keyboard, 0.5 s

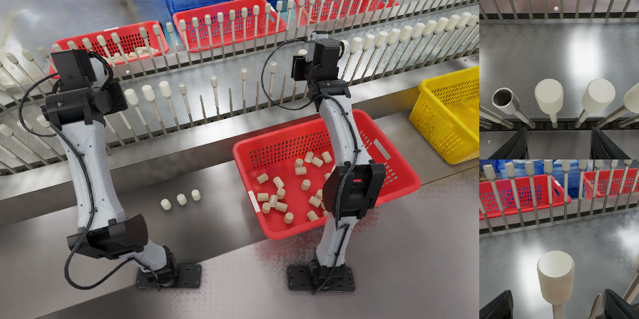R 198 515 700, -5 31 95, 100 0 5, 61. L -352 476 498, -24 63 74, 95 0 31, 43. Camera 874, -2 84 54, 100 2 0

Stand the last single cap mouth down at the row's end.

R> a2 f6 w17
